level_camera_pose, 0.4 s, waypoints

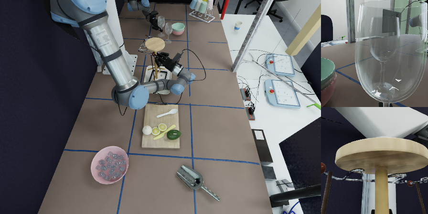R -41 724 943, -82 -31 48, 51 -3 86, 19. L 11 946 1605, 55 26 -79, -82 0 -57, 9. Camera 1001, 0 82 57, 100 0 0
R490681486418469548551497586019 L503737651555526421418500443009

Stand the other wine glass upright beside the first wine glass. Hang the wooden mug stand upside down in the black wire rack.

R485683486418470549551500586000 L502737651555526421418500443032
